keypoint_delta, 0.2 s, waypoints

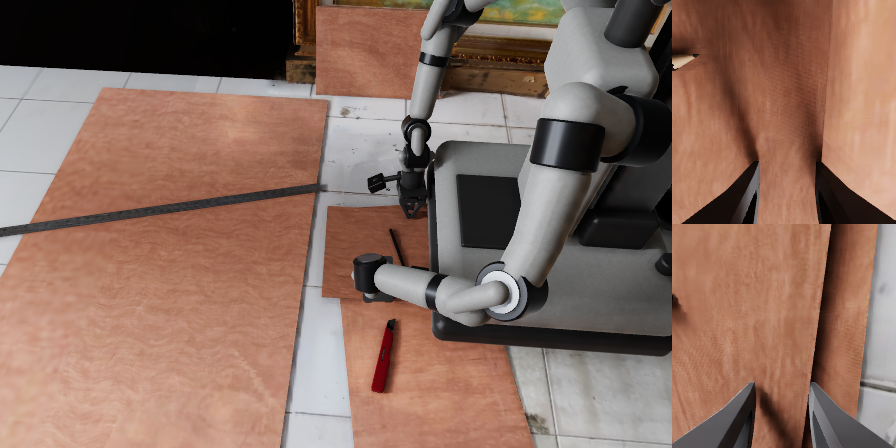R 192 1086 877, 2 98 -21, 0 21 98, 29. L 107 1085 637, 16 97 20, -3 20 -98, 30. Camera 1110, 0 79 61, 100 0 0

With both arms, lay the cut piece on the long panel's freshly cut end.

R506503501499501504499499496 L511506504502498507501499498
